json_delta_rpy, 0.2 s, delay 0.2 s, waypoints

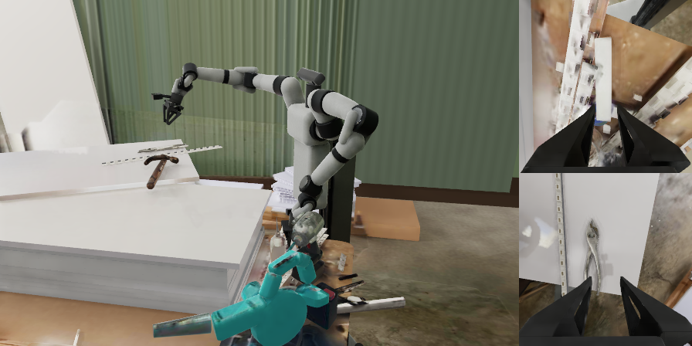R 483 -484 340, 43 4 -90, 11 -99 1, 44. L 174 271 26, 1 -14 -99, -97 22 -4, 34. Camera 826 1701 880, -32 -88 -34, -94 34 0

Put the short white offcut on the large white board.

{"right": {"position": {"x": 0.1, "y": 0.3, "z": 0.2}, "rotation": {"roll": 0.2, "pitch": 0.6, "yaw": 0.3}, "grip": 0.50}, "left": {"position": {"x": 2.4, "y": -0.1, "z": 0.5}, "rotation": {"roll": 0.0, "pitch": 0.0, "yaw": 0.3}, "grip": 0.00}}
